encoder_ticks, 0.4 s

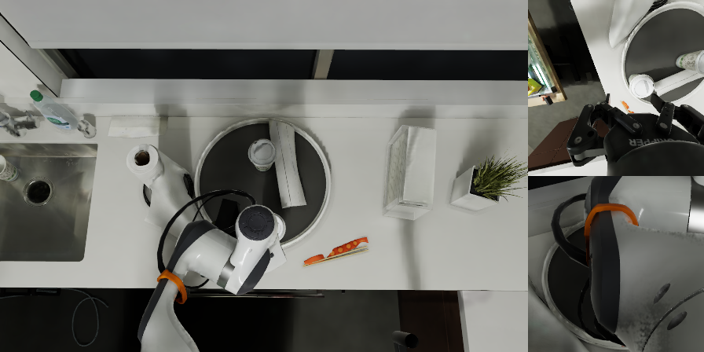R joints -15 -3 -7 -119 1 117 78, 505 -197 252, 2 2 -100, 98 -18 1, 88. Camera 359 -236 1389, 28 4 -96, 12 -99 0
1879,2018,1970,697,2059,3382,2930,88

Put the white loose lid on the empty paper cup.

1880,2004,1969,687,2042,3374,2940,88
